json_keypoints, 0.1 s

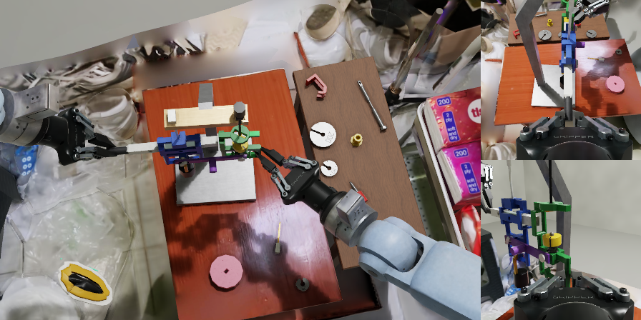R 471 -76 218, 75 61 -27, 64 -77 1, 10. L 483 180 285, -2 -51 -86, -100 3 1, 13. Camera 108 6 1352, 30 -4 -95, -13 -99 0
{"right": {"points": [381.2, -149.3, 250.3, 461.3, -64.7, 217.7, 480.2, -87.7, 218.1]}, "left": {"points": [485.6, 241.4, 388.4, 466.5, 180.5, 285.4, 499.4, 179.5, 285.2]}}

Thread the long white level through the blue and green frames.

{"right": {"points": [381.4, -149.4, 250.3, 461.6, -65.0, 217.8, 480.1, -87.5, 218.2]}, "left": {"points": [485.4, 236.8, 388.5, 473.1, 175.7, 285.5, 493.1, 175.1, 285.4]}}
